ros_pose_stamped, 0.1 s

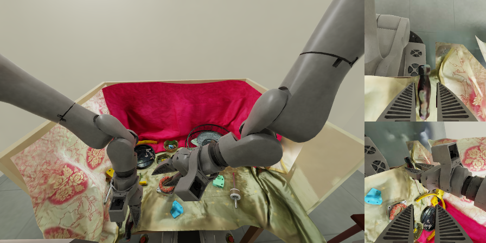R 165 97 202, 25 66 -71, 25 66 71, 47. L 98 228 22, -22 10 -97, -8 99 12, 46. Base. Camera -118 25 614, 84 0 -54, -1 -100 0
right_pose: {position: {x: 0.1647, y: 0.0973, z: 0.2024}, orientation: {x: 0.165, y: 0.909, z: 0.376, w: 0.072}}
right_gripper: {position: 0.0471}
left_pose: {position: {x: 0.0978, y: 0.2276, z: 0.0216}, orientation: {x: 0.044, y: -0.992, z: -0.055, w: 0.107}}
left_gripper: {position: 0.0458}
base: {forward: 0.0000, left: 0.0000, turn_left: 0.000}

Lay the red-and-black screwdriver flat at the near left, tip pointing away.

right_pose: {position: {x: 0.1648, y: 0.0974, z: 0.2025}, orientation: {x: 0.165, y: 0.909, z: 0.377, w: 0.072}}
right_gripper: {position: 0.0479}
left_pose: {position: {x: 0.0976, y: 0.2277, z: 0.0218}, orientation: {x: 0.044, y: -0.992, z: -0.055, w: 0.106}}
left_gripper: {position: 0.0462}
